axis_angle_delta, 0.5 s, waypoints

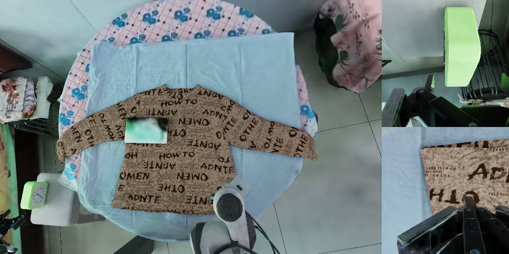R 368 -225 80, 0 0 -100, -6 100 0, 0. L 235 868 -153, 64 -2 -77, 3 100 0, 88. Camera 454 -192 1087, 19 11 -98, 2 -99 -11

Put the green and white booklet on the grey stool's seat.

right position: 0.0 0.0 0.0; gripper: 0.0
left position: 2.1 -5.0 22.8; rotation: -0.39 0.90 -0.18 7.7
